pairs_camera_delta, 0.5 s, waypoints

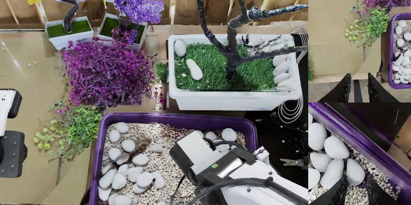R 151 186 743, 28 28 92, 55 74 -39, 29. L -228 82 625, 12 11 99, 99 3 -13, 26. Camera 762, 0 -46 -89

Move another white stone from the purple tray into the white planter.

R: position x=+3 y=-7 z=-33 rotation rx=-2.7 ry=+1.8 rz=-2.8 grip=-29 | L: rotation rx=+0.0 ry=+0.1 rz=+0.0 grip=+1
